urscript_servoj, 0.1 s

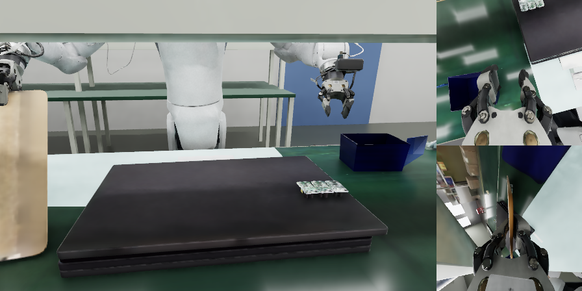R joints -119 -39 132 -120 43 51 21, 396 -447 233, 75 12 -65, -62 -21 -76, 5. L joints 133 -53 -130 -124 37 -19 -40, 318 425 178, 72 -18 -67, -25 -97 0, 40. Camera 1114 -11 353, -94 10 -31, 10 99 0
servoj([-2.0694, -0.6856, 2.3118, -2.0933, 0.7565, 0.8874, 0.3643]) # right
rq_move(243) # right
servoj([2.3281, -0.9184, -2.2604, -2.1707, 0.6441, -0.3369, -0.7067]) # left
rq_move(169) # left

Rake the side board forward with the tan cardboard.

servoj([-2.2368, -0.7719, 2.4565, -2.1580, 0.7079, 0.8498, 0.4667]) # right
rq_move(255) # right
